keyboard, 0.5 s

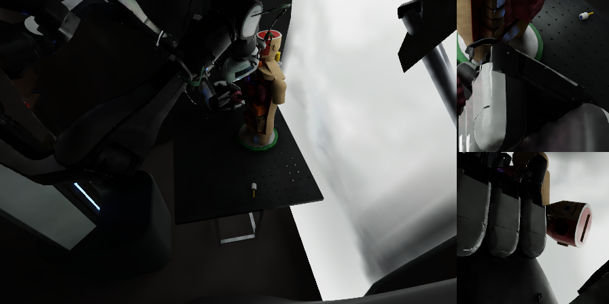R 7 248 611, 36 -19 91, -14 -98 -14, 86, tips 45 137 77, 52 25 83, 28 80 14, 41 79 -2, 54 79 -14. L 25 536 735, 76 62 20, 4 27 -96, 46, tips 38 -110 76, 38 -38 78, 23 -73 15, 37 -72 0, 52 -72 -12. Camera 630, -1 76 65, 100 2 0

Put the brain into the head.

R> x1 L> d26 r17 w21 i17 e3 l10 x18
